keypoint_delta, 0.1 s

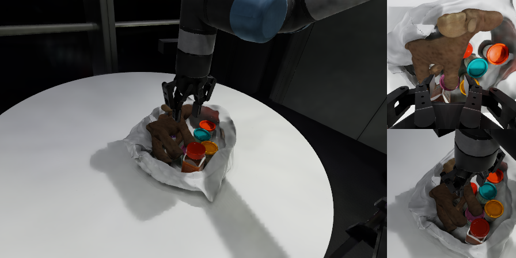R 22 290 474, 0 100 0, 83 0 56, 46. Camera 438, 8 58 81, 99 -13 0

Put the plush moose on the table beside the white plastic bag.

R503525501503500503496500497
